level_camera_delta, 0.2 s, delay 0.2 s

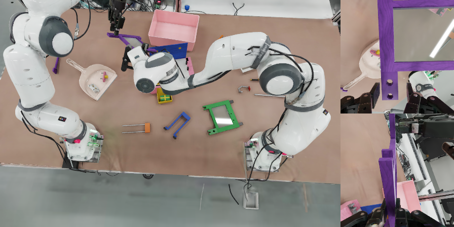R -138 787 616, -14 51 85, 32 -79 52, 13. L -287 756 709, -30 80 -52, 59 -27 -76, 44. Camera 1090, 1 95 32, 100 -1 0

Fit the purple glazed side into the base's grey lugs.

R501500497500500500488 L513473526499501502501
